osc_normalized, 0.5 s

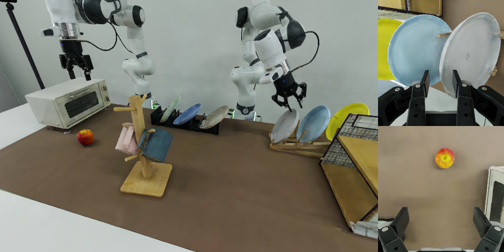R 567 -356 308, 6 2 -100, -6 -100 -3, 88. L 375 579 206, 3 56 -83, -3 -83 -56, 38. Camera 1190 318 529, -83 -23 -51, -27 96 0

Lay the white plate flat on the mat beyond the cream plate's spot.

[0.000, 0.000, 0.000, 0.000, 0.000, 0.000, -1.00, -0.001, 0.038, -0.060, -0.008, 0.002, -0.007, 0.53]
